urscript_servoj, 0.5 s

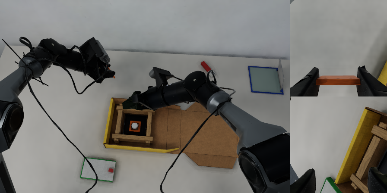R joints 25 109 -72 64 50 -35, 328 26 145, 1 78 -63, 33 -59 -73, 51. L joints -3 120 -89 -53 53 81, 467 122 117, 26 -64 -72, -84 -51 15, 37. Camera 14 -31 821, 45 3 -89, 6 -100 0
servoj([0.4436, 1.9040, -1.2613, 1.1138, 0.8778, -0.6030]) # right
rq_move(125) # right
servoj([-0.0520, 2.0980, -1.5571, -0.9306, 0.9292, 1.4057]) # left
rq_move(159) # left

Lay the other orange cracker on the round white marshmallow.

servoj([0.3294, 1.9729, -1.3388, 1.2460, 0.9744, -0.5455]) # right
rq_move(108) # right
servoj([-0.0998, 2.0022, -1.3891, -1.1427, 0.9826, 1.7122]) # left
rq_move(167) # left
